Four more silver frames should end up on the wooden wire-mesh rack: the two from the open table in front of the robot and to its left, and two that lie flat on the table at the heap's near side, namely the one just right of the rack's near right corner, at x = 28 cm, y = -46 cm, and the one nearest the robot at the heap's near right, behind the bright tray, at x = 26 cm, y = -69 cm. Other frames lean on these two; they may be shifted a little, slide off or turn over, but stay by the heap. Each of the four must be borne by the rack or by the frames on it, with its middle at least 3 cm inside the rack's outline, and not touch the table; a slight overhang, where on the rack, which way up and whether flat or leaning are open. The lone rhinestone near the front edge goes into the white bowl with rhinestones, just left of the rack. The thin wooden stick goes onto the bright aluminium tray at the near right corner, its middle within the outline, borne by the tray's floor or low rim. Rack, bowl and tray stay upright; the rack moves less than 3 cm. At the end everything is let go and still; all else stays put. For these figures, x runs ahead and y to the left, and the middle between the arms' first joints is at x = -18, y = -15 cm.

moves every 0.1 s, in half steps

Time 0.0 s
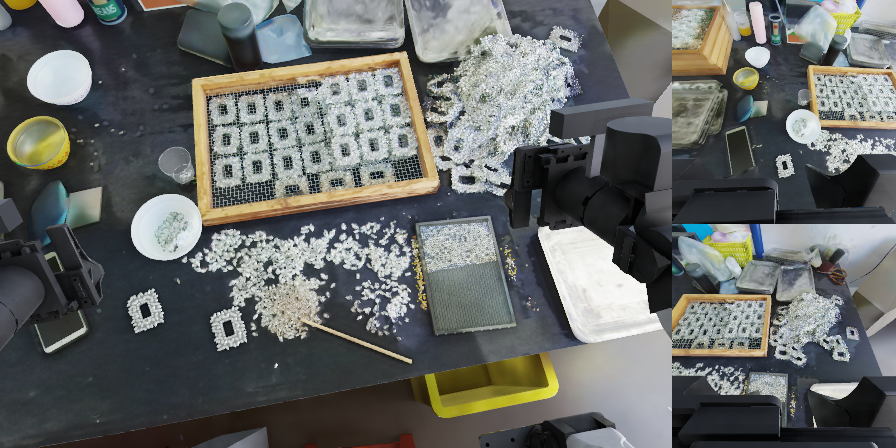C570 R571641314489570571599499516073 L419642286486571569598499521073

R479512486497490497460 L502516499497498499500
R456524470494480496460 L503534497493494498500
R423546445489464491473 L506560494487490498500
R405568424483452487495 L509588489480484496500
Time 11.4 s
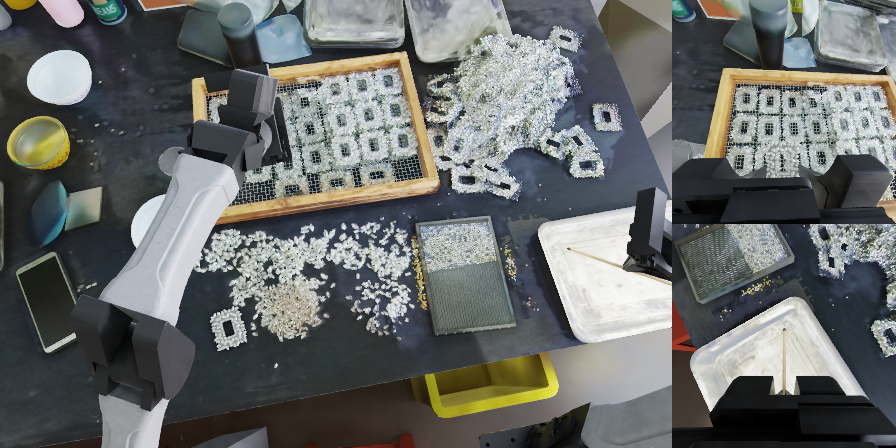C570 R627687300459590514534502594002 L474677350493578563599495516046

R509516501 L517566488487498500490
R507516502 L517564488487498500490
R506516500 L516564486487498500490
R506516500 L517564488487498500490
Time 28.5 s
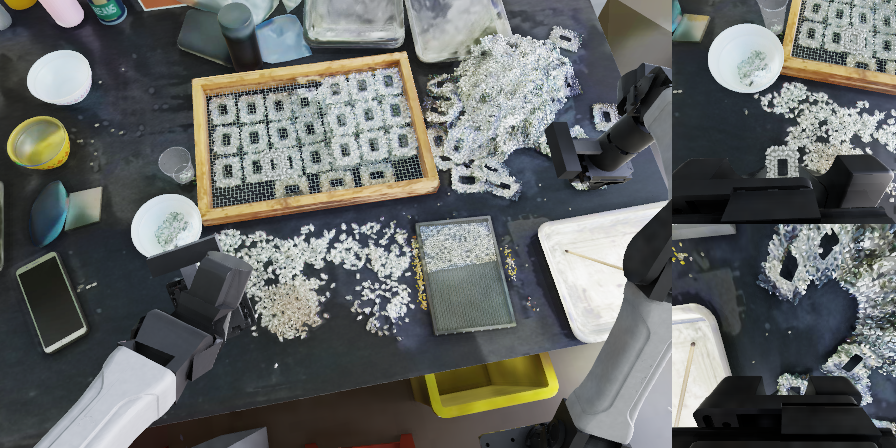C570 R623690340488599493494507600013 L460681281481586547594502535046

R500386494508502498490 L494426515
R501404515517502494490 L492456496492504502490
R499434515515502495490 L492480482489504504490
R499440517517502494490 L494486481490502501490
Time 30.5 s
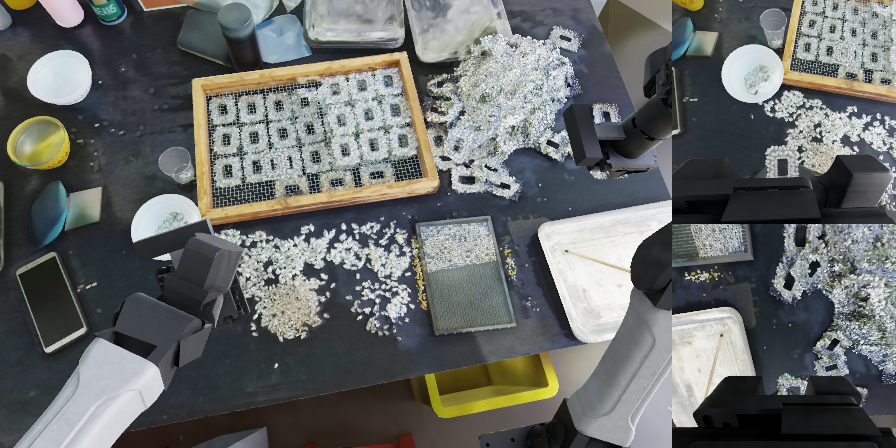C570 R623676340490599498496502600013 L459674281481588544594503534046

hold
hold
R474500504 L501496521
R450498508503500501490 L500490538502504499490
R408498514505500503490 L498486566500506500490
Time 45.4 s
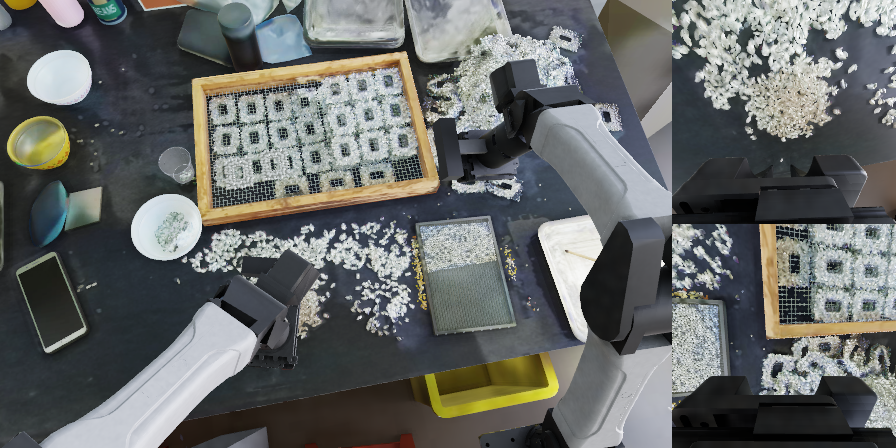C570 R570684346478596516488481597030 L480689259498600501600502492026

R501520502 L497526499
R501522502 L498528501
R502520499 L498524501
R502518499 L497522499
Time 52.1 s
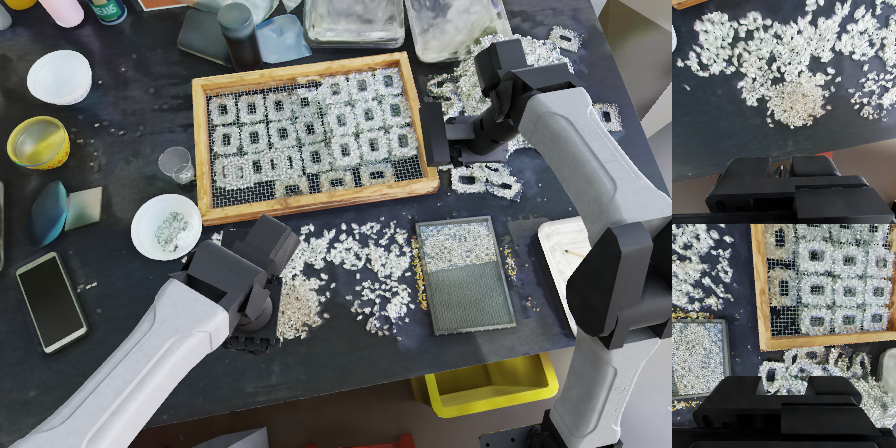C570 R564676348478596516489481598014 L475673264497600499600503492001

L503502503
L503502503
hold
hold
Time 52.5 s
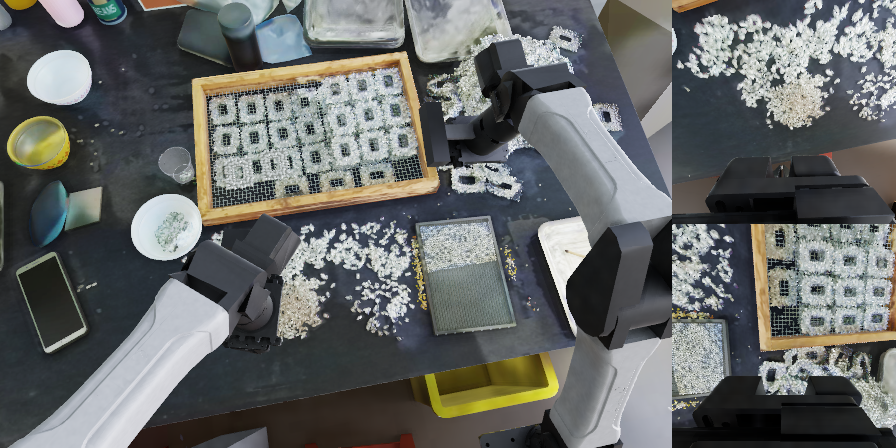C570 R564677347478596515489482598014 L476673264497600499600503492001

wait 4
R482498504 L482494521503500501499
R465496507501504502490 L463488542504500501499
R435492515501506504490 L435476576511500501499
R411482523504506505490 L411466607515500499499
R385468527507508508490 L393468624515502501499
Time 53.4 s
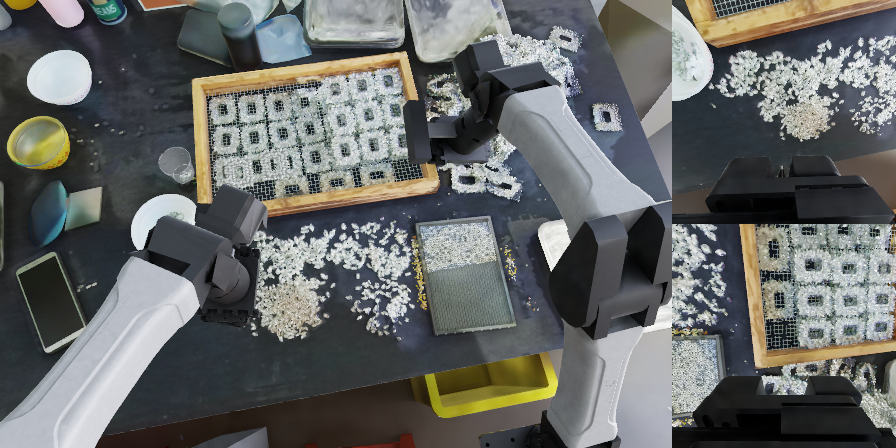C570 R556679349477596514491483598014 L467670277500600507600500496001

R378464525507510508490 L383474625514508504499
R385472521504512507490 L379486620513510506499
R394482516501512504490 L378496616511512507499
R420502507498510501490 L377502614510512505499
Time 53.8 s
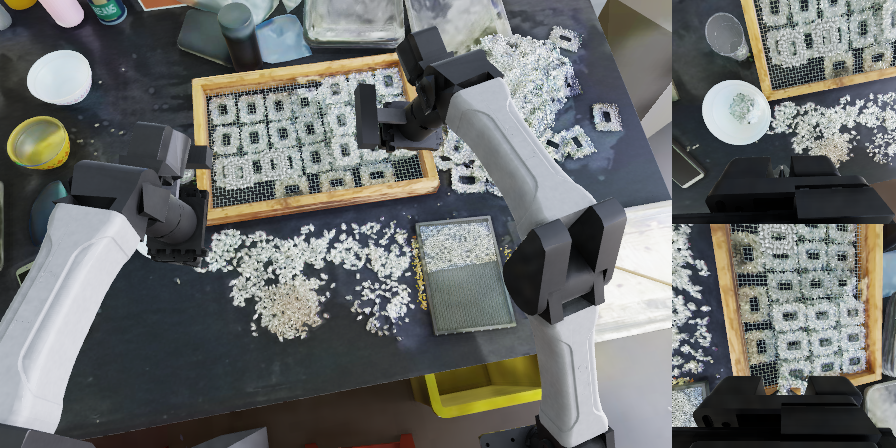C570 R536677355473594519495479598014 L449667299500598518600500497001

R443516500497508499490 L380506615510510505499
R470520493495508497490 L403532589507510502499
R486518496497506499490 L426558562503510501499
R491508503 L463572527496510501499
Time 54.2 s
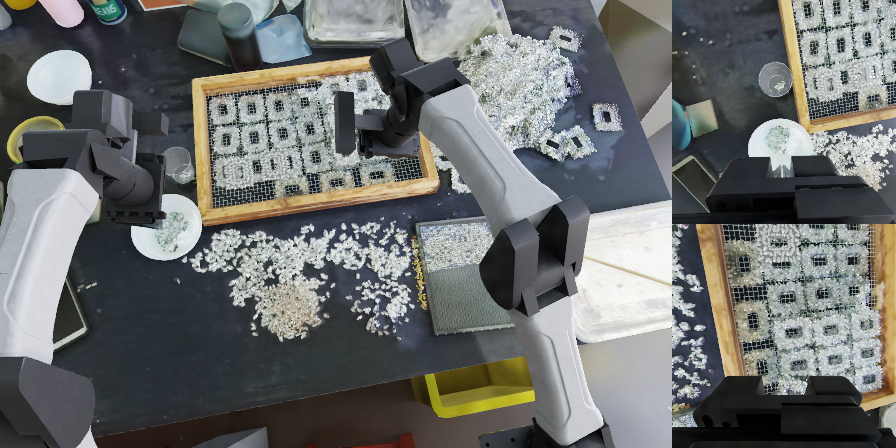C570 R531683353474595515497483599014 L433671313498597523600503497001

R491502505 L487576519497510499499
R492500507506500500490 L497574511499508498499
R492494509506500500490 L500572506499506496499
R492484513509500501490 L501554508
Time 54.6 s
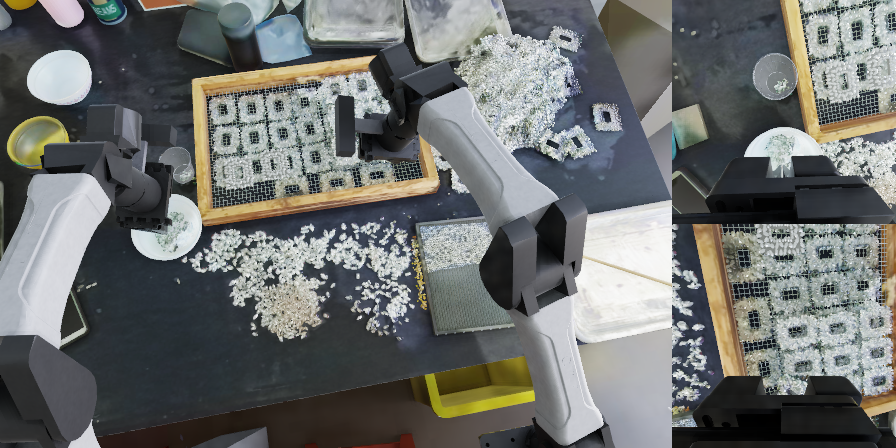C570 R531685352475596514498485599014 L432680314498597522600503494001

R490482514509500501490 L499536511
R490482514509500501490 L499524509
R490482514509500501490 L499520503
R490482514509500503490 L497520499
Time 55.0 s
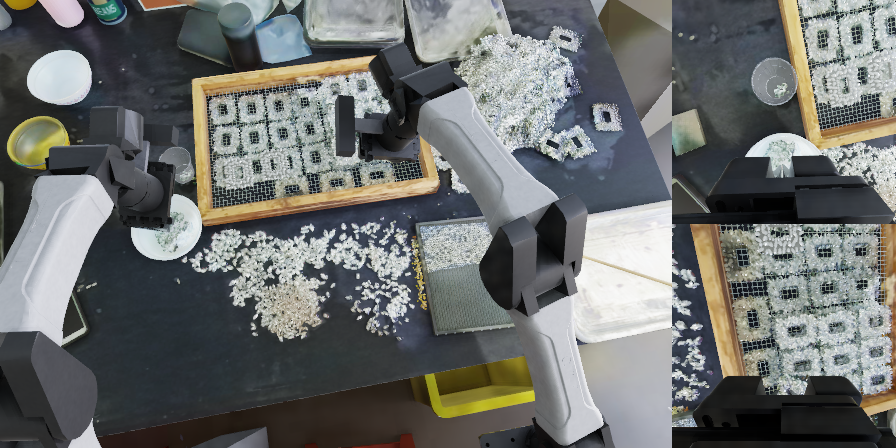C570 R531685353475596515498484599014 L432681315498597525600503494001

R490482514509500503490 L499522496
R490484509507500502490 L498520494
R493486504 L500516494
R496486501 L499508496
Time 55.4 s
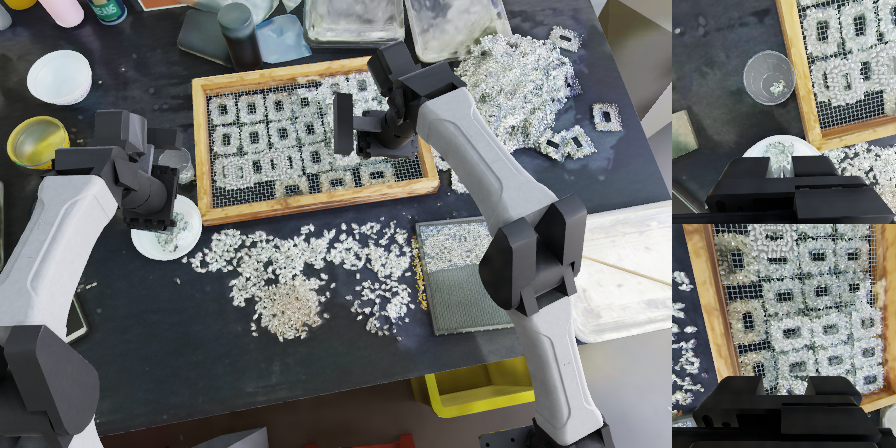C570 R530684354475595518498481598014 L432684315500597523600502492001

R498490501
R501492497
R502492499
R502494499
R502494499
R502494499
R502494499
R502494499
R502494499
R502494499
R502494499
R502494499
R502494499
R499494498
R499494498
R501494497
R502494499500500500516 L500498500501500502515
R502494499500500500516 L500498500501500502515
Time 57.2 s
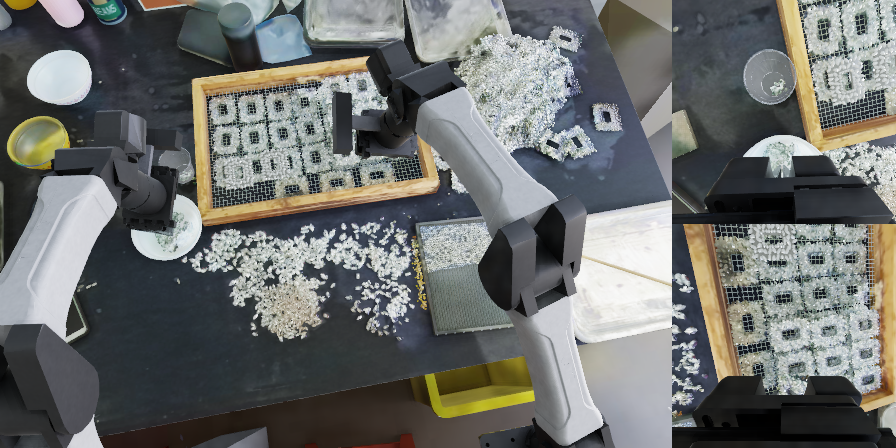C570 R530683354474595518498481598022 L432684315500597522600502492010

R499496498500500500516 L500498500500500500513
hold
R501502497
R503504497
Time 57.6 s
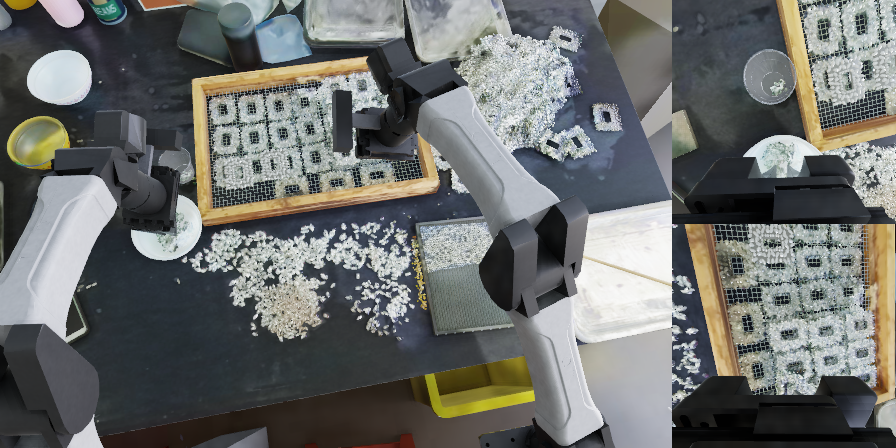C570 R530682354474595519498480598030 L432684315500597522600502492016

R503506497
R501504497
R501504497
R501504497
R499504498
R499504498
R499504498
R502504499
R502504499
R500504500
R499504498
R499504498
R502504499
R502504499
R502504499
R499504498
R499504498
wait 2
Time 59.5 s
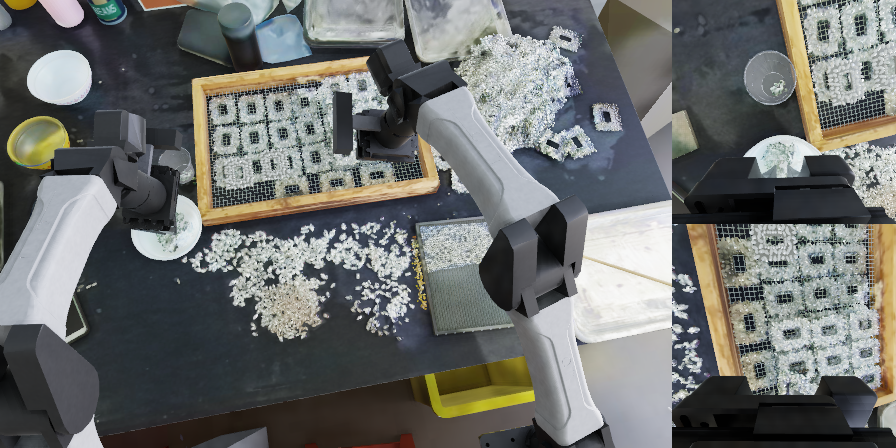C570 R530683354475595518498481598030 L432684315500597523600502492016

hold
hold
R503476495 L500486500
R507454489 L499472498
R537434473494500502500 L499454498
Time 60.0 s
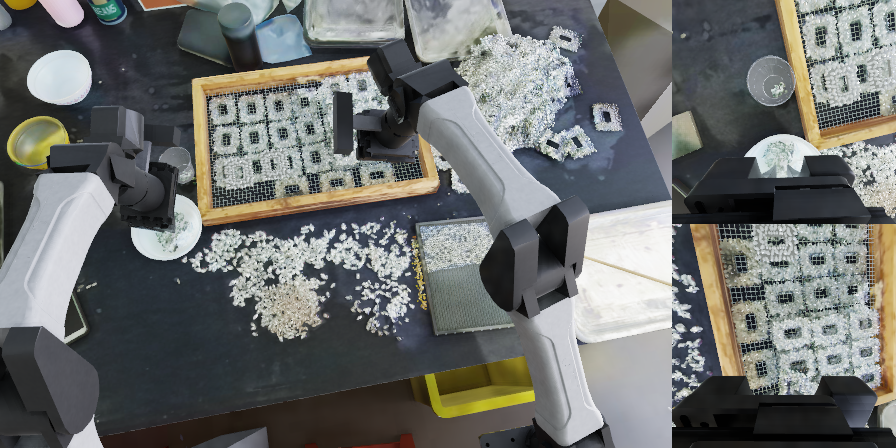C570 R531682353475595517498482598030 L432681316500597524600502492016

R565420462490502501500 L500444494
R603438454484504501500 L501440477
R634472447477504501500 L501440464
R643518440469502502500 L502444442
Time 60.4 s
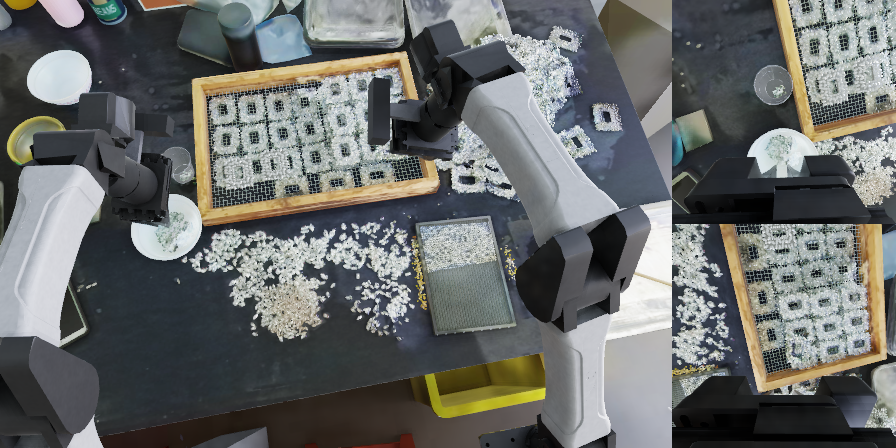C570 R547671347477596514504487599030 L432675315500598522600502492016

R631548442467498502500 L502432436
R589566456474494504500 L503434451
R552570466482490508500 L503450463
R520554483492488509500 L501474477
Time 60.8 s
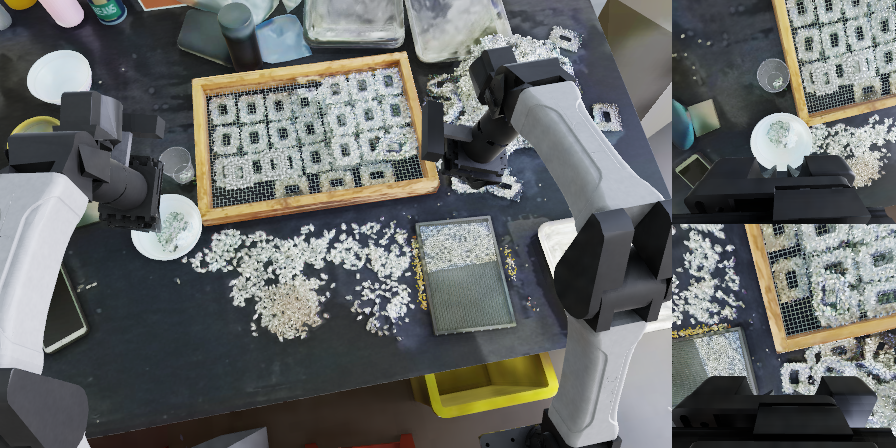C570 R565681339479598499508503600030 L432668310500597523600502492016

R497538505504488511500 L501490479
R488514521512492511500 L501494479
R485500526514494510500 L502492480
R487492525512494511500 L501490485
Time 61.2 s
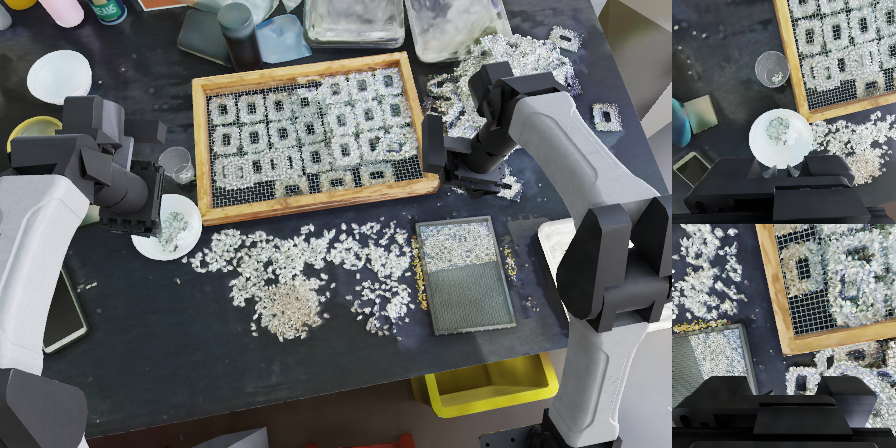C570 R566686337479598496505505600030 L432669308500598521600501492016

R488492521509494510500 L500484494
R489494516508494510500 L499484498
R489496516507496508500 L500492500
R492494515507496508500
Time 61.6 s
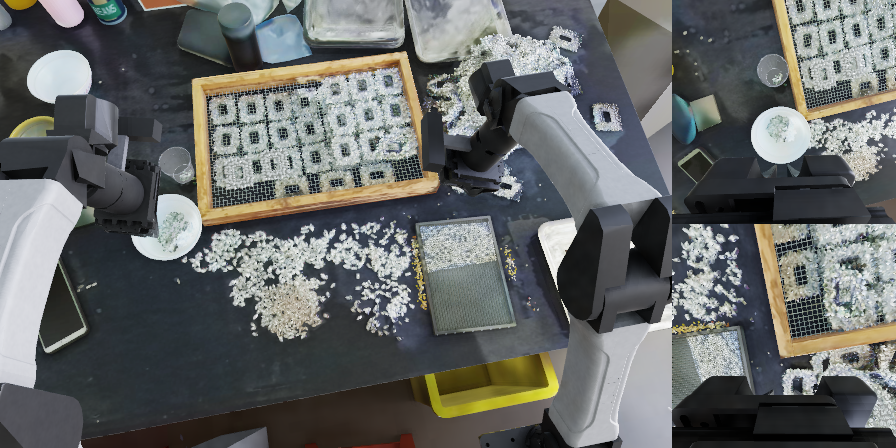C570 R565686338476597498503503600030 L432666308500597523600502492016

R495496510504498505500 L500506500
R498496507 L500508500
R501496504 L500506500
R501496504 L501506502
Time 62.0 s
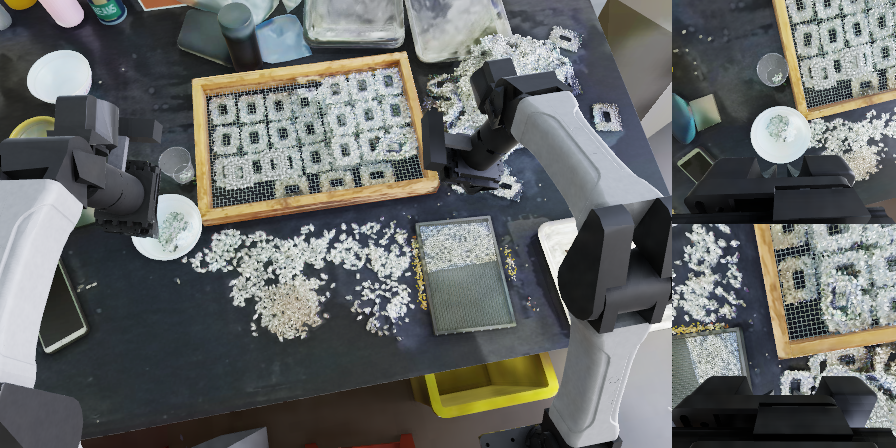C570 R565686339474597498502502600030 L432666307500597523600502492016

R501496504 L501506502
R501496504 L501504502
R501498502 L501504502
L501504502
L501504502
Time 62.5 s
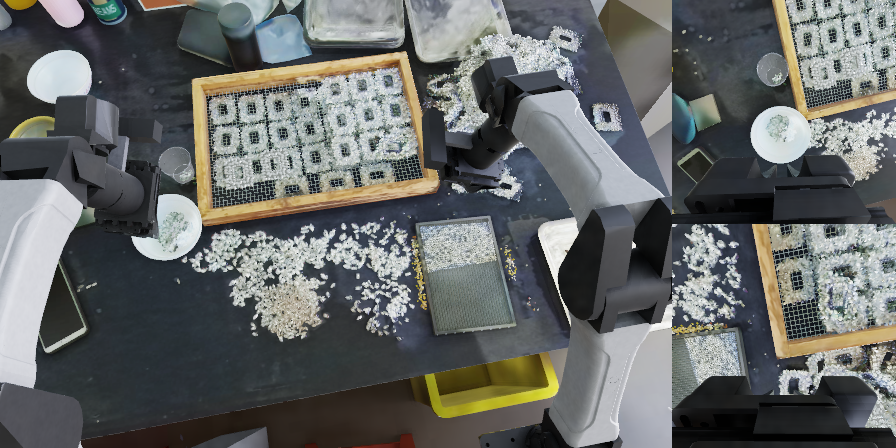C570 R564685339474597499502501600030 L432666307500597523600502492016

L501504502
L501504502
L501504502
L501504502
L499504503
L499504503
L501504502
L501504502
L501504502
R500510500 L499504503
R501518502 L501504502
R501520502
R501524502
R501530502
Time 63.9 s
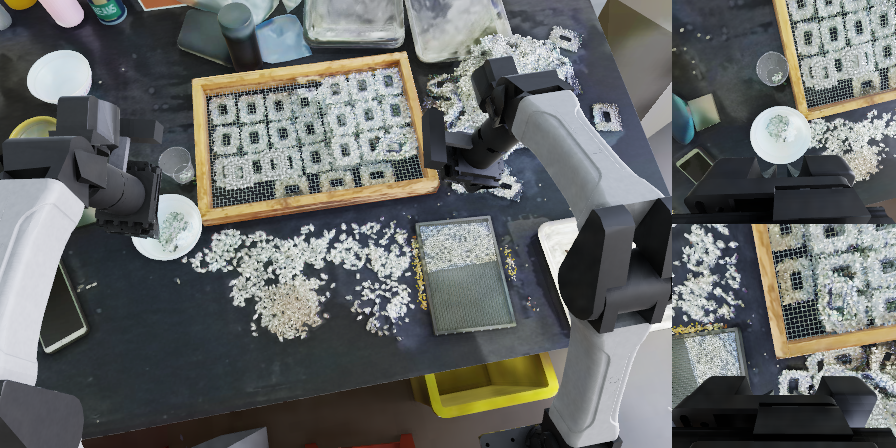C570 R564685340474597500502501600030 L432667307500598522600502492016

R500534500
R499538498
R500542494
R501544491
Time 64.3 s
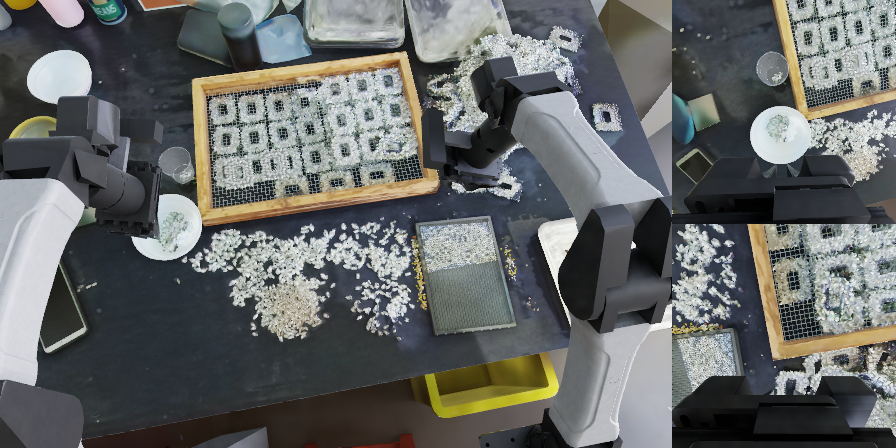C570 R564686341474597501502499600030 L432667307500598522600502492016

R501540491
R501536491
R502534493
R501534491
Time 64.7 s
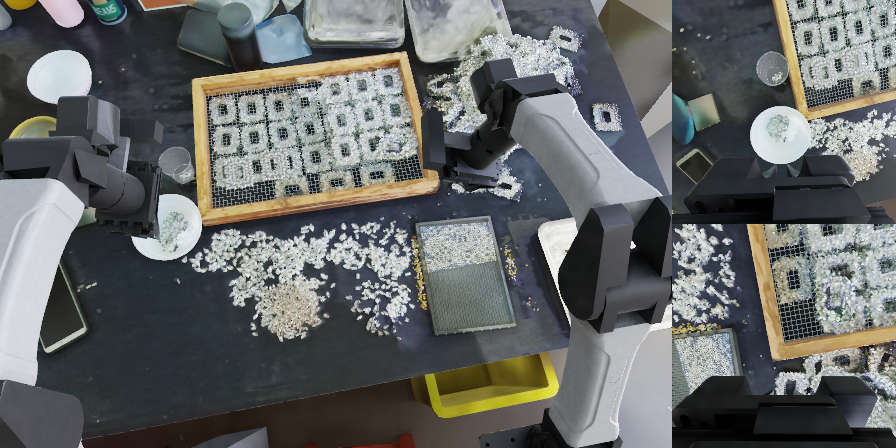C570 R564687341474596501502499600030 L432667307500598522600502492016

R501534491
R501534491
R501532491
R502526493
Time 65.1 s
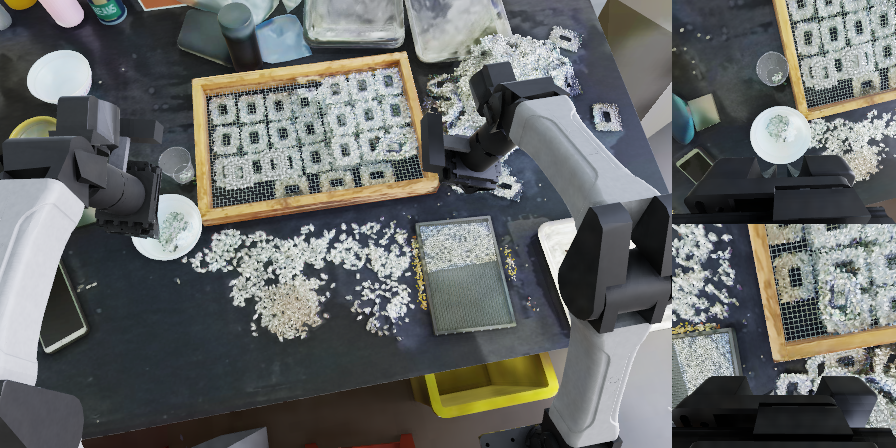C570 R564689340474597501502500600030 L432667307500598522600502492016

R501522496
R501518496
R501510497
R501504497
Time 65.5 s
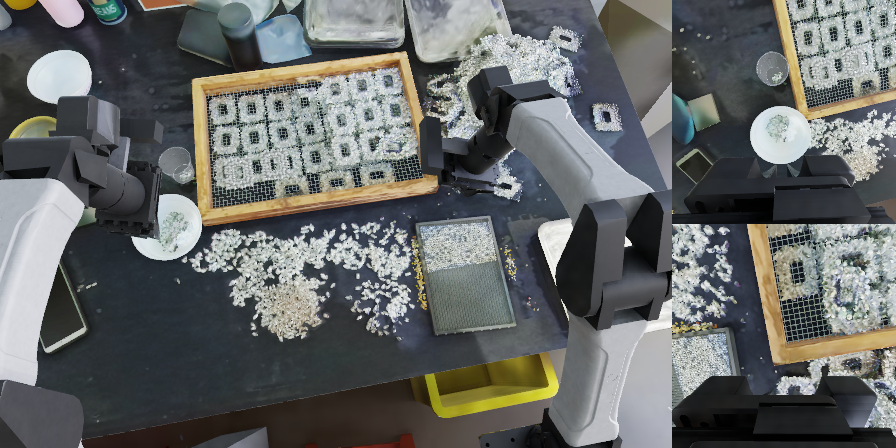C570 R564691340474597499502501600030 L432667307500598522600502492016

hold
R501502497499500498471
R501502497499500498471
R501502497499500498485
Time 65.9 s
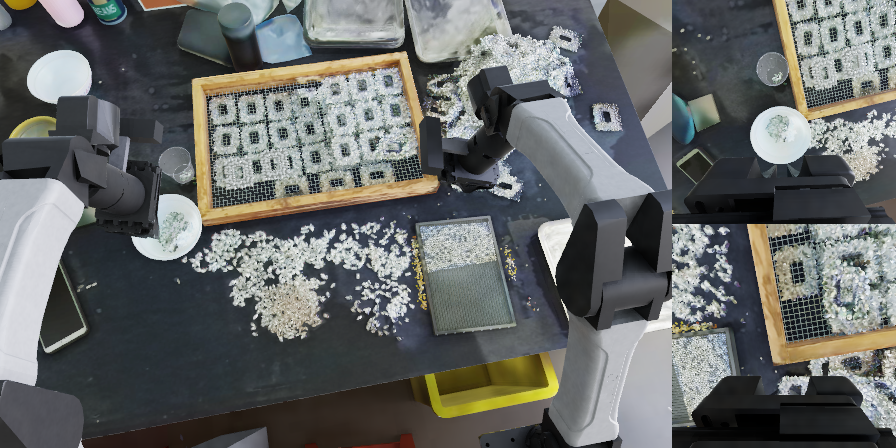C570 R564691340474597499502501600015 L432667308500597522600502492016

R501502497499500498487
R501502497499500498487
R499502498500500500487
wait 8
R496500489
R494498481
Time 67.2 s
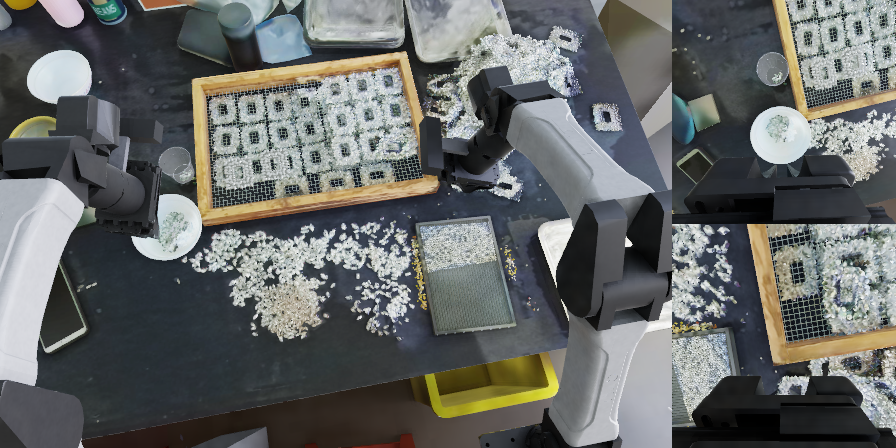C570 R564691340474597500502500600014 L432667308500597522600502492016

R491492472
R491486465
R489466461
R490444457491500499490
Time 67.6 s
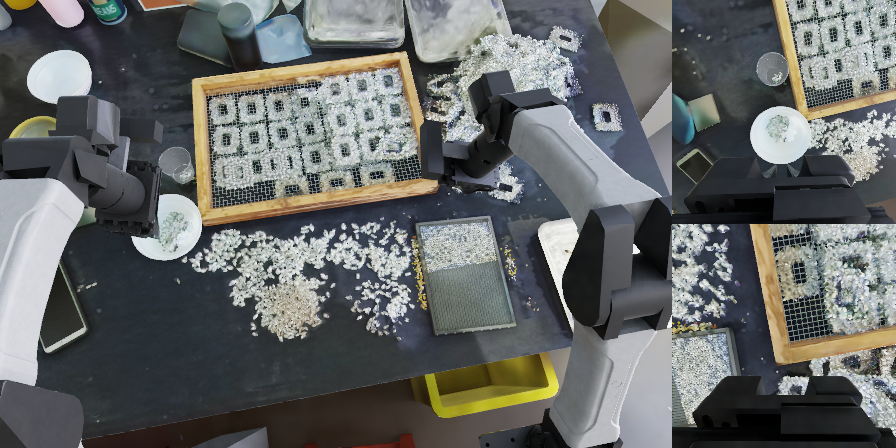C570 R564691339474597503502498600014 L432667308500597522600502492016

R488412458491500499490
R491380465
R492382484
R493396498509500503490
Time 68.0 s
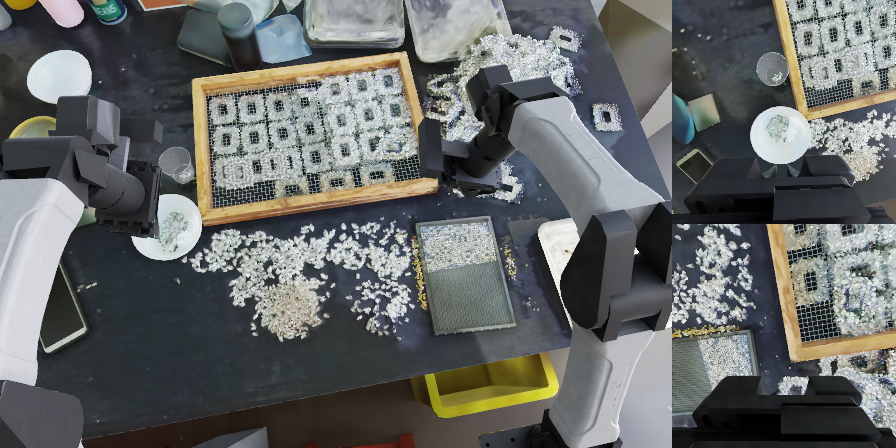C570 R563685335475597496502504600014 L432667308500597522600502492016

R496422493507500502490
R495438491
R494440496507500502490
R494440502509500503490
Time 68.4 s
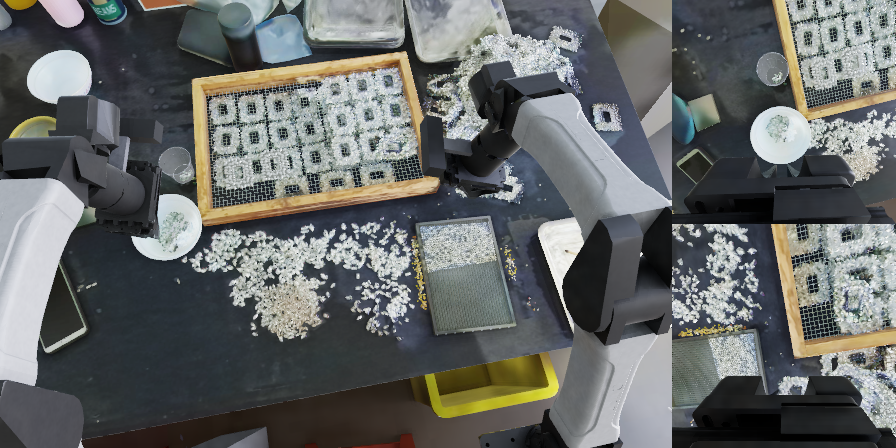C570 R564682333476597495502506600014 L432667308500597522600502492016

R493446504511500503490
R493458504509500501490
R494478502
hold
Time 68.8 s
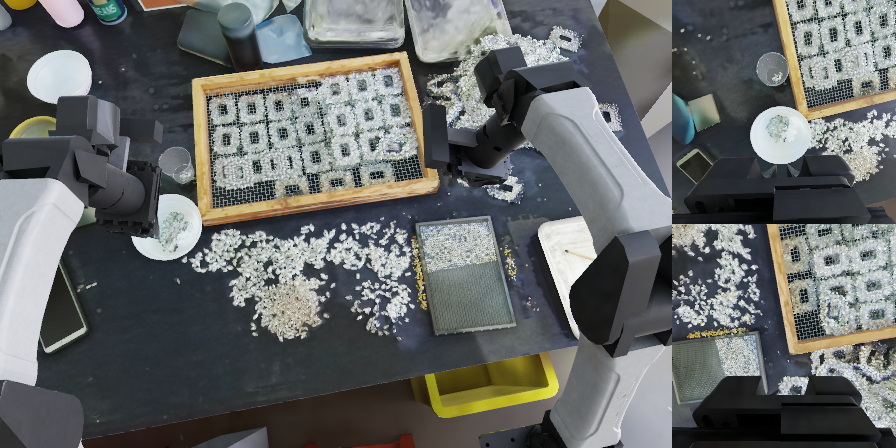C570 R562674334474597501502500600014 L432667308500597522600502492016

R503512495
R503512497
R503512497
R503512497
R503512497
R503512497
R503512497
R503512497
R501510497
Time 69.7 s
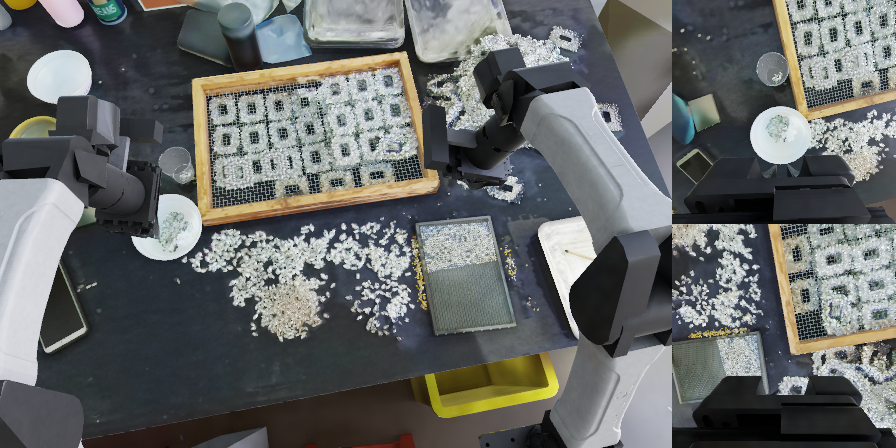C570 R563675334475597500502501600014 L432667308500597522600502492016

R500508500
R501506502
R501506502
R501506502
R498506501
R498506501
R475506508503500503490
R451504518506500506490
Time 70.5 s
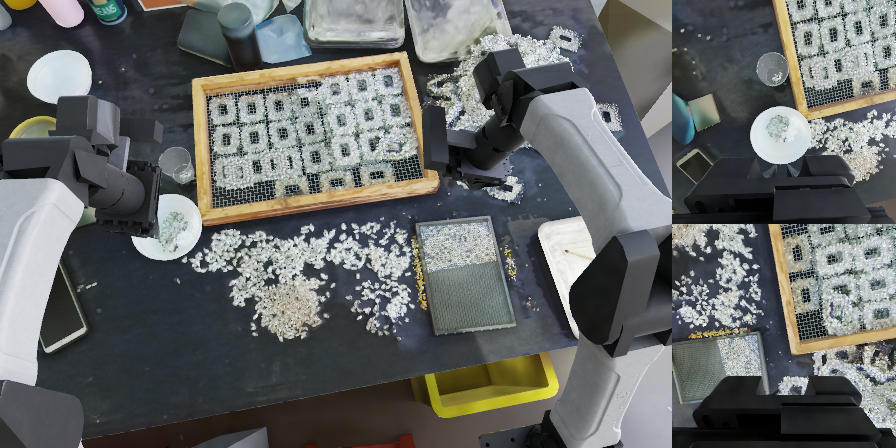C570 R562675334475597500503501600014 L432667308500597522600502492016

R411502531514500510490
R376496545521500512490
R349486560529500518490
R337476575534502520490
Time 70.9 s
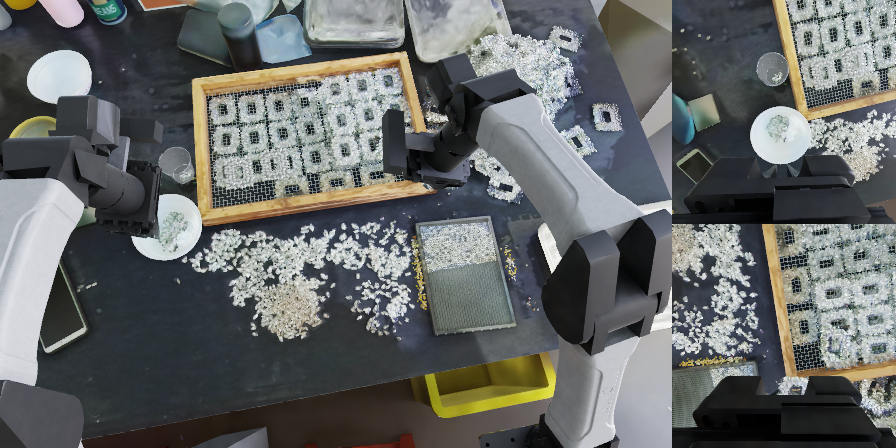C570 R545678336472596504500496600014 L432667308500597522600502492016

R337472579535504524490
R339472580533506525490
R355484571528508520490
R369494562520508515490
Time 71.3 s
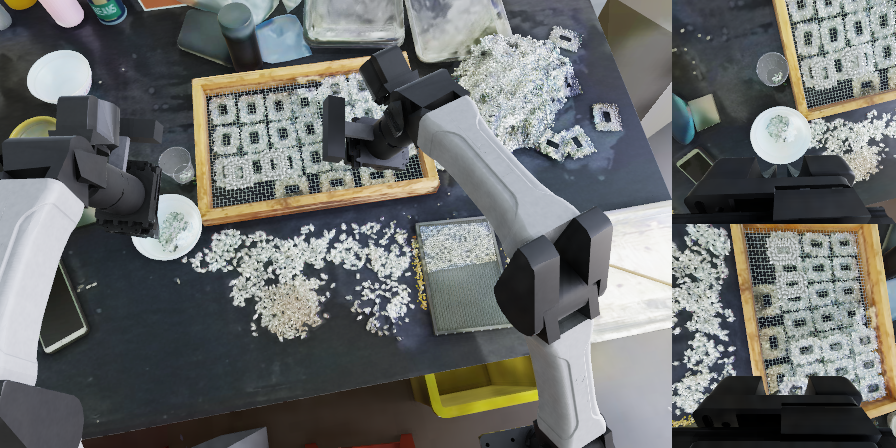C570 R523677344464592515500484599014 L432667308500597522600502492016

R408512547514508510490
R443524531508506506490
R479526513503506501490
R487518519505506503490
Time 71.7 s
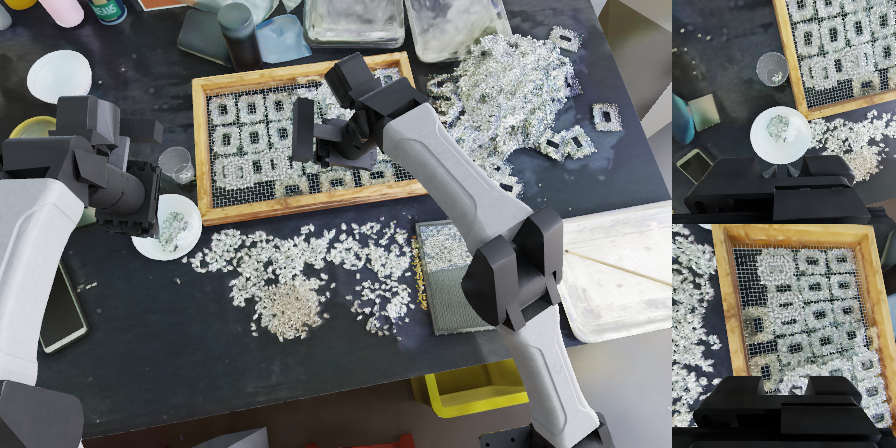C570 R510682348462591517502482598014 L432667308500597522600502492016

R490504520508504504490
R490498520508502504490
R492498515507502502490
R494498513
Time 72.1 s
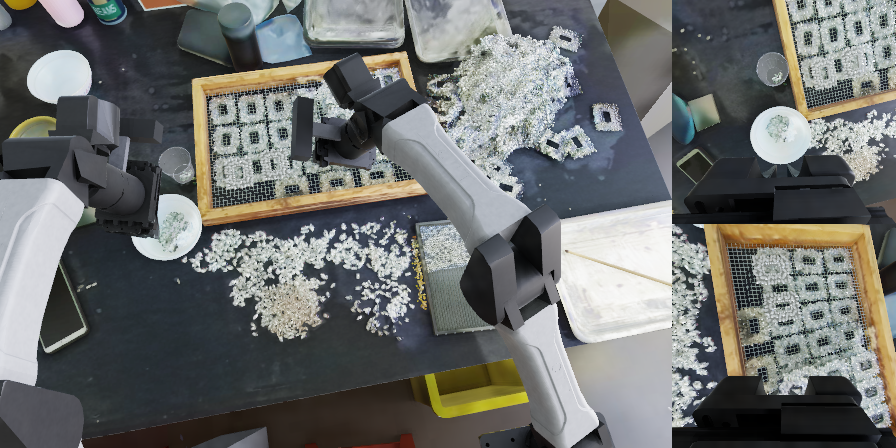C570 R510683349461590519503481598014 L432667308500597522600502492016

R496498512
R496498512
R497500509
R498500507
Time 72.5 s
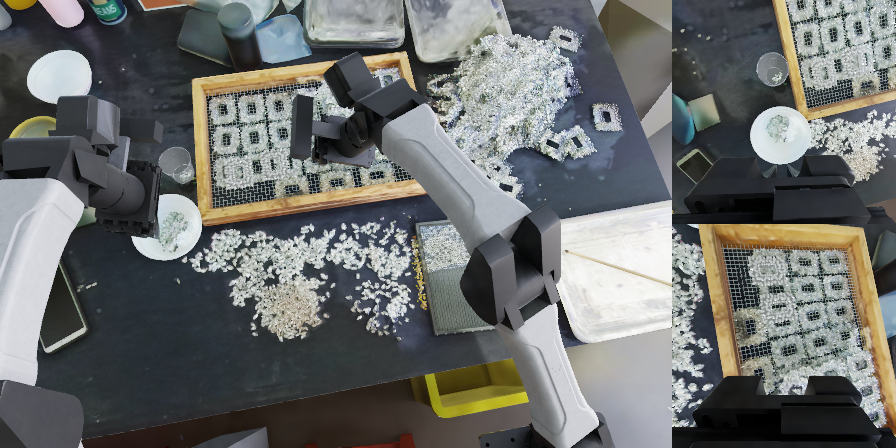C570 R509682350461590521504479598014 L432667308500597522600502492016

R499500504
hold
hold
hold
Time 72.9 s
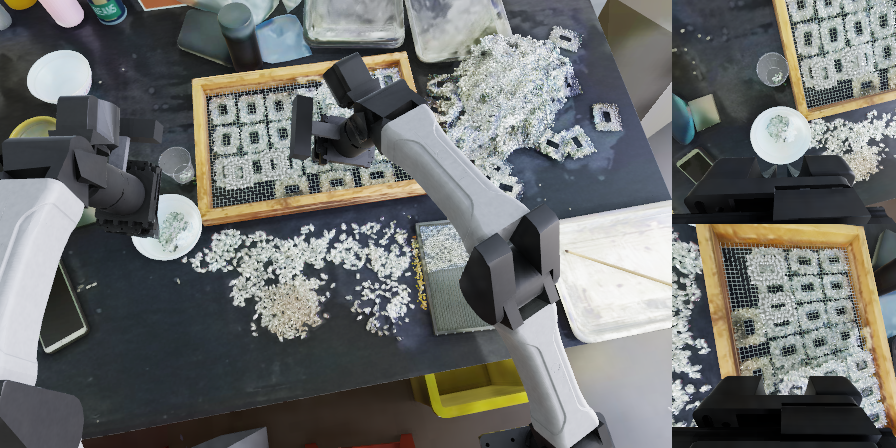C570 R509683350461590521504479598014 L432667308500597522600502492016

hold
hold
hold
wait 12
R499500498498500501516
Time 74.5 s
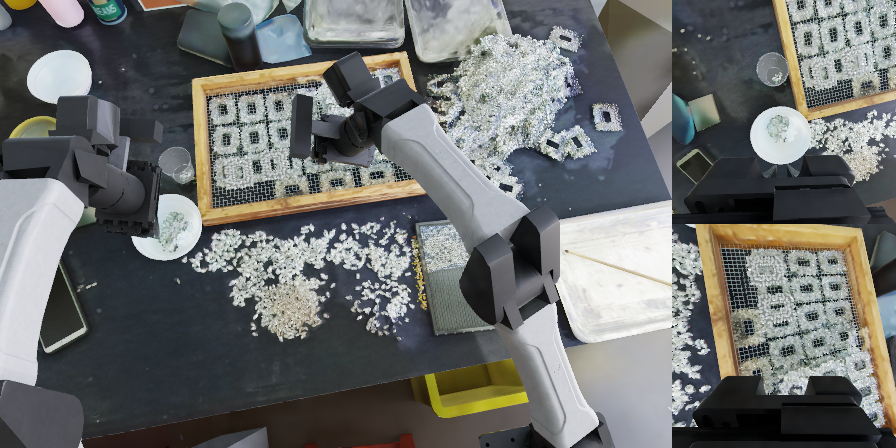C570 R509682351461589522504478597014 L432667308500597522600502492016

R499500498498500501516
R501502497498500501515
R502506493
R502508493
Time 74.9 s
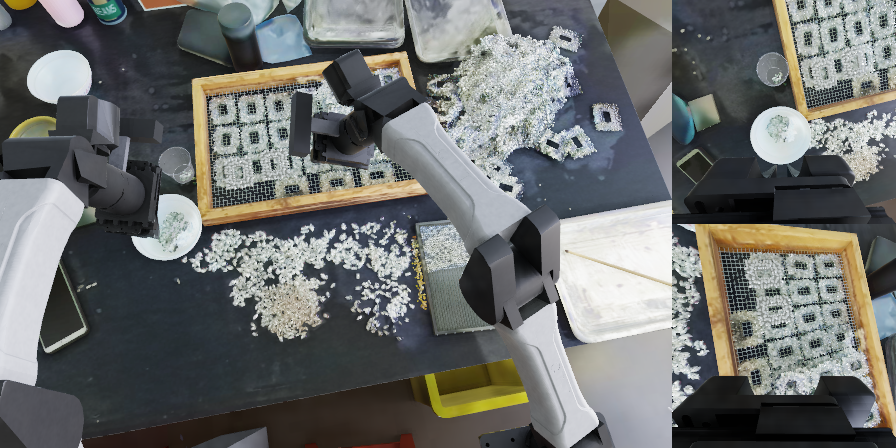C570 R509681351460589523504477597028 L432667308500597522600502492016

R502508493
R504508494
R504508494
R503508495
R503508495
R503508495
R501506496
R501506497
R501506497
R501506497
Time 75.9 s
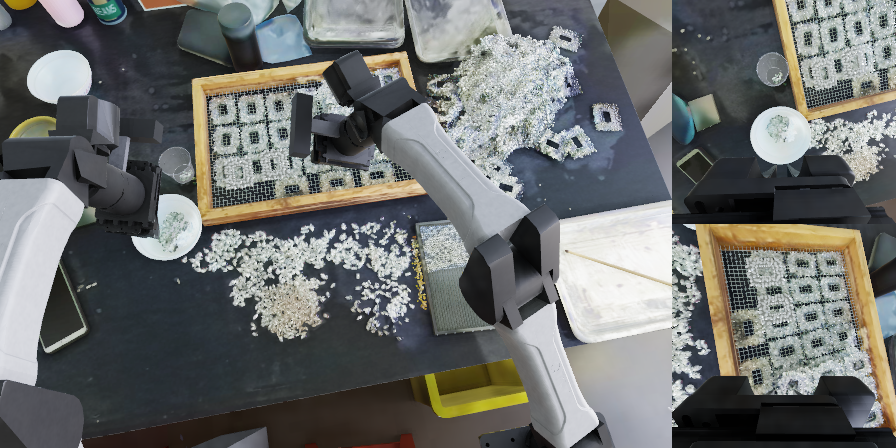C570 R509682351461589522504478597028 L432667308500597522600502492016

R501504497
hold
R499496503
R497494503
R497494503
R497494503
R499494503
R499494503
R497496503
R497496503
R499496503
R499496503
R499496503
R497496503
R499496503
R499496503
R499496503
R497496503
R498472501
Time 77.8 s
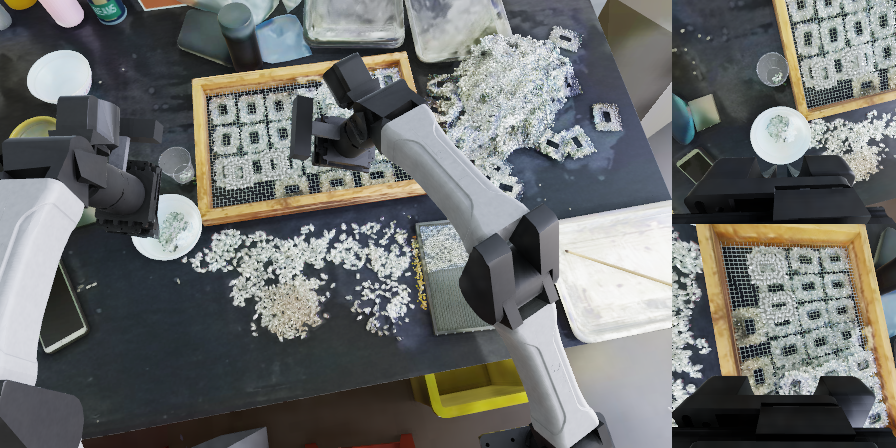C570 R509683350461590521504479598028 L432667308500597522600502492016

R500446500
R512424479
R527420455
R533450447492500494500
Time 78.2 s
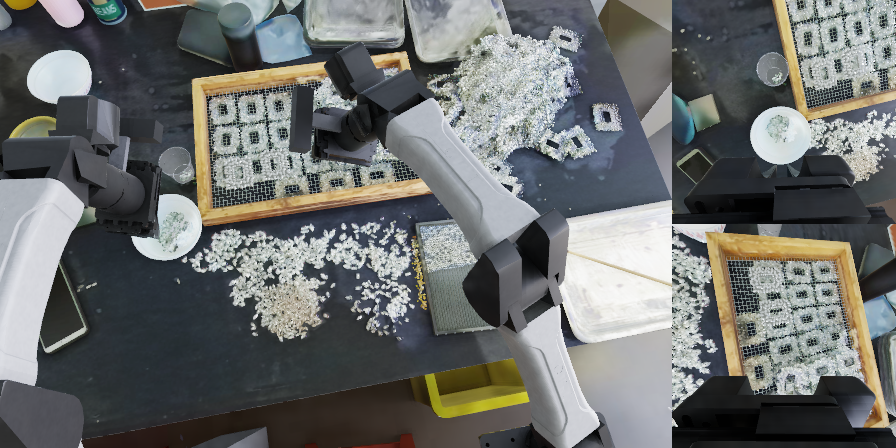C570 R510676349461590521504478598028 L432667308500597522600502492016

R525452462
R511452484
R510460486
R508460487
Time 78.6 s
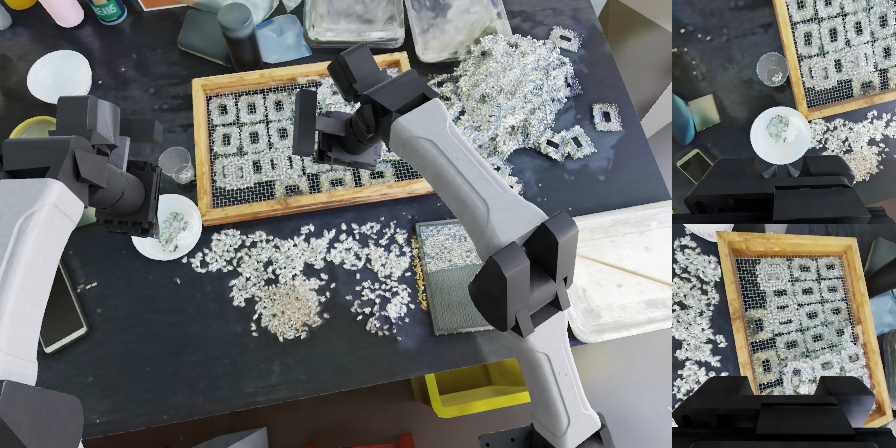C570 R511675347462590520504480598028 L432667308500597522600502492016

R508460487
R507462489
R504470494
R503486497
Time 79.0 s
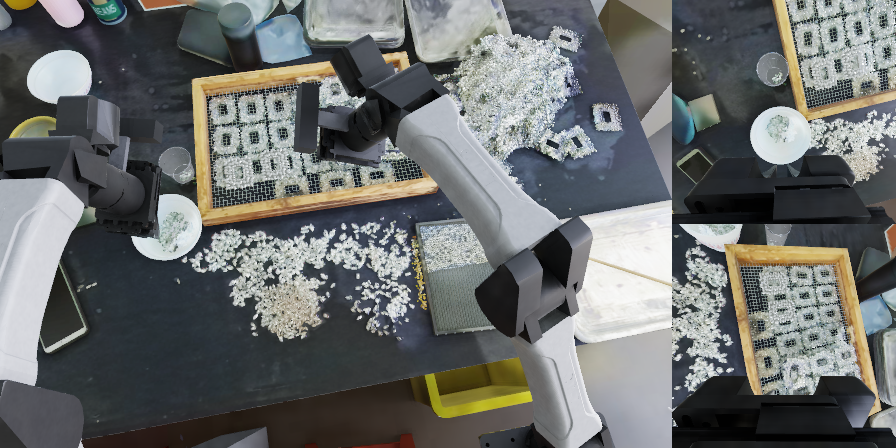C570 R512669346461589522504478597028 L432667308500597522600502492016

R502504499
R502514499
R500512500
R501512502
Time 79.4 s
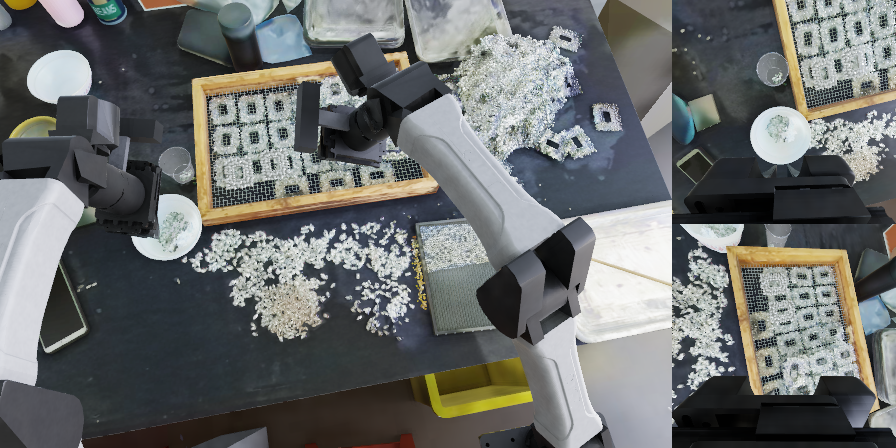C570 R512669345461590521504478598028 L432667308500597522600502492016

R501512502
R501512502
R498512501
R498512501
R501510502
R501512502
R501510502
R498510501
R498510501
R498510501
R501510502
R501506502
hold
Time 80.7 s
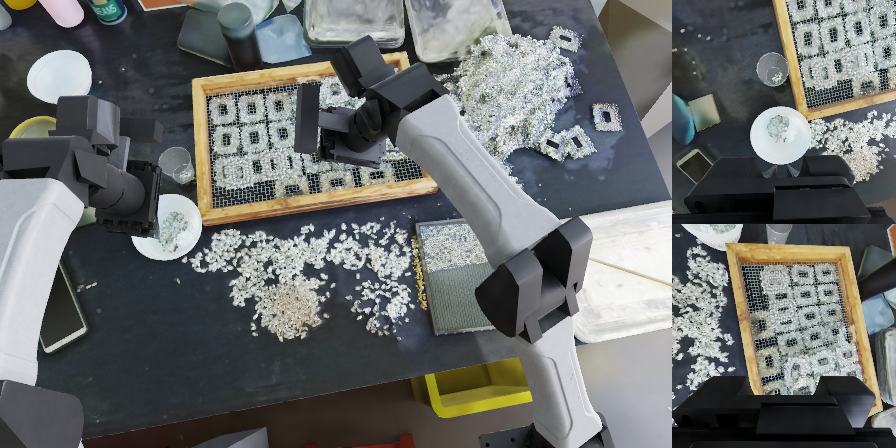C570 R512670345461590521504479598028 L432667308500597522600502492016

hold
hold
hold
hold
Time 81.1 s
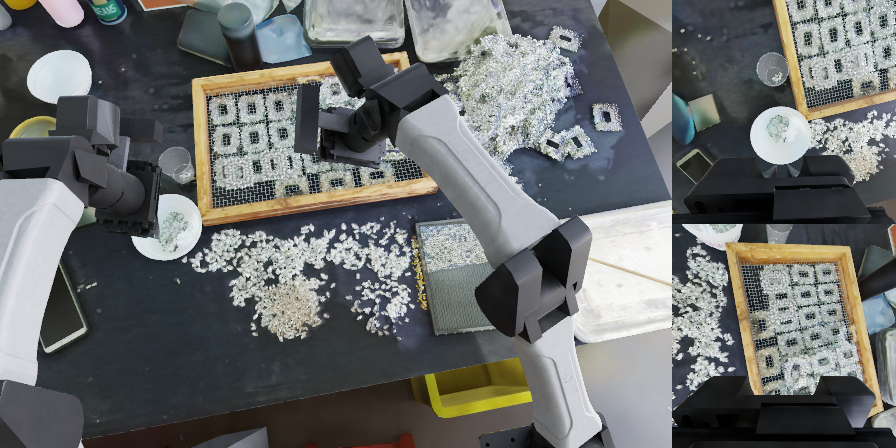C570 R512670345461590521504479598028 L432667308500597522600502492016

hold
hold
hold
hold
